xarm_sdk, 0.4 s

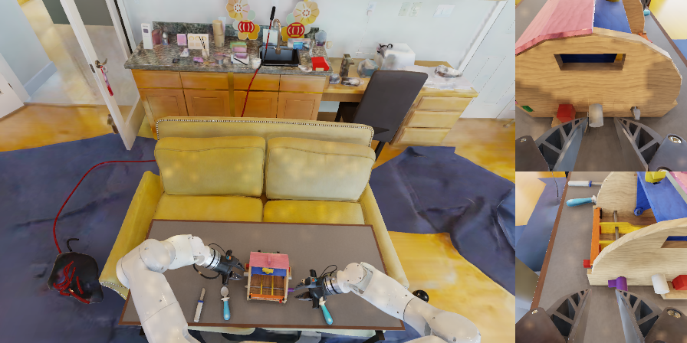R 323 -131 283, 0 69 -72, 100 -1 -1, 24. L 400 108 264, -1 -72 -69, -100 1 0, 28. Camera -59 54 1451, 67 1 -74, 5 -100 3
right.set_servo_cartesian([323.2, -130.7, 282.6, -179.3, -43.9, 88.9])
right.set_gripper_position(251)
left.set_servo_cartesian([400.1, 108.0, 264.0, 179.6, -46.4, -90.4])
left.set_gripper_position(294)

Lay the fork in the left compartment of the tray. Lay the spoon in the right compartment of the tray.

right.set_servo_cartesian([301.8, -156.5, 281.5, -179.6, -44.4, 77.3])
right.set_gripper_position(503)
left.set_servo_cartesian([392.3, 131.3, 281.1, 176.5, -43.3, -75.5])
left.set_gripper_position(430)
